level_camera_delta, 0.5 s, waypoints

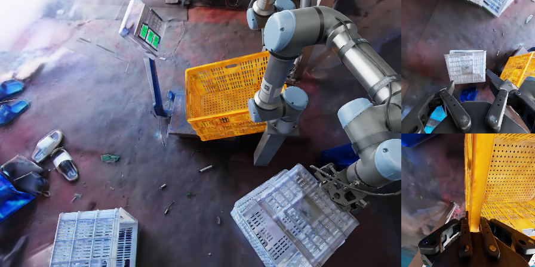R 480 1200 1011, 16 93 33, -98 19 -6, 21. L 402 793 193, 0 100 0, -54 0 84, 88. Camera 1749, 0 89 45, 100 0 0

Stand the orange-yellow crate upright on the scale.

R550573503499500516479 L500500500500500500500
